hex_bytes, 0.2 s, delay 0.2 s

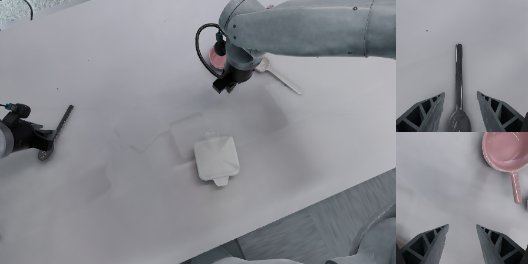R 90 738 341, 0 100 0, 73 0 69, 31. L -380 764 227, 16 90 41, 93 0 -36, 37. Camera 821, 0 96 28, 100 0 0

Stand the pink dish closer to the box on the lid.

8AA9248157FC7FE7289CD8008008008008008008A3
